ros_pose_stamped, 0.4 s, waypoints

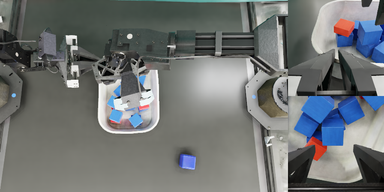R 46 33 104, 1 1 -100, -29 96 1, 47. L 97 118 75, 11 -97 -23, -99 -11 1, 0. Camera -137 -4 677, 21 -3 -98, 1 -100 4
right_pose: {position: {x: 0.0462, y: 0.0327, z: 0.1040}, orientation: {x: -0.148, y: 0.989, z: 0.006, w: 0.004}}
right_gripper: {position: 0.0471}
left_pose: {position: {x: 0.0969, y: 0.1183, z: 0.0753}, orientation: {x: 0.588, y: -0.521, z: 0.459, w: 0.415}}
left_gripper: {position: 0.0000}

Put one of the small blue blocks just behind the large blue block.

right_pose: {position: {x: 0.0428, y: 0.0239, z: 0.0436}, orientation: {x: -0.142, y: 0.990, z: -0.019, w: -0.005}}
right_gripper: {position: 0.0465}
left_pose: {position: {x: 0.0949, y: 0.1183, z: 0.0686}, orientation: {x: 0.590, y: -0.531, z: 0.449, w: 0.411}}
